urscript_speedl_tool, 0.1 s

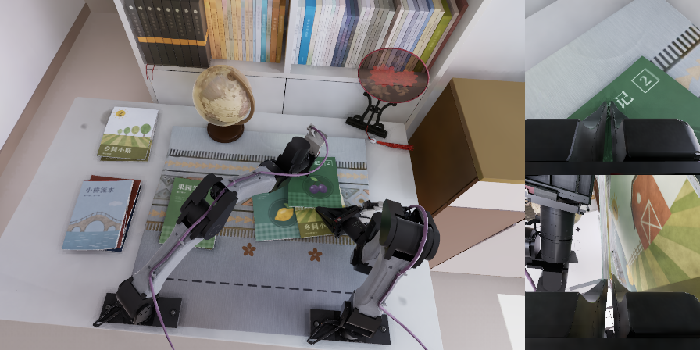R 200 916 409, -53 24 81, 4 96 -26, 5. L 187 937 607, 61 44 66, 73 2 -69, 4. Camera 966, 2 87 50, 100 -2 0

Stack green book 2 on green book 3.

speedl(in_tool([-0.002, -0.039, -0.012, 0.00, 0.00, 0.00]), a=5) # right
rq_move(255) # right
speedl(in_tool([0.083, 0.004, -0.041, -0.04, -0.02, 0.00]), a=5) # left
rq_move(192) # left
